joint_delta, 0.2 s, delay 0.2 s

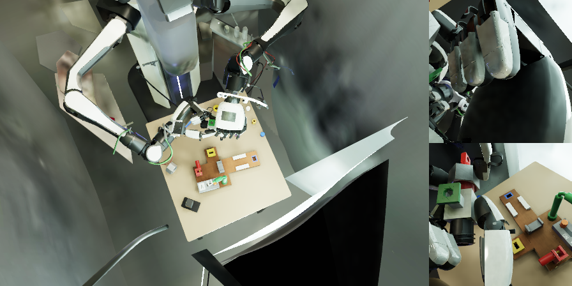R joints -24 -67 73 -89 83 -91, 366 22 205, 33 70 -63, 85 -51 -11, 30, tips 43 101 66, 46 45 72, 22 75 5, 35 74 -9, 46 75 -28. L joints -9 -56 36 42 43 24, 393 64 212, -22 -43 -88, 86 -51 4, 37, tips 38 -105 73, 39 -42 75, 22 -73 14, 36 -74 -2, 51 -73 -16. Camera 766 -135 1452, -26 10 -96, 37 93 0

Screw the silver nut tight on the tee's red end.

R499502500502504500485t500500500i500500500 L538546463596424428485t500500500
